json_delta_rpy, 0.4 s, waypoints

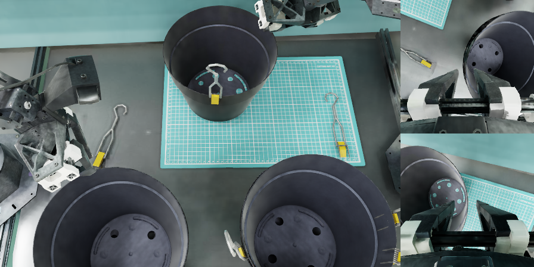R 251 -131 199, 38 31 -87, 30 -93 -20, 38. L -50 206 230, -8 -36 -93, -91 -35 22, 27. Camera -275 16 767, 45 1 -89, -1 -100 -2

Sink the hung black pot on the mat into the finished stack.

{"right": {"position": {"x": 1.4, "y": 4.0, "z": -21.8}, "rotation": {"roll": 0.1, "pitch": 0.5, "yaw": 0.5}}, "left": {"position": {"x": -0.8, "y": -0.7, "z": -3.3}, "rotation": {"roll": 0.8, "pitch": -0.1, "yaw": -0.1}, "grip": 0.50}}
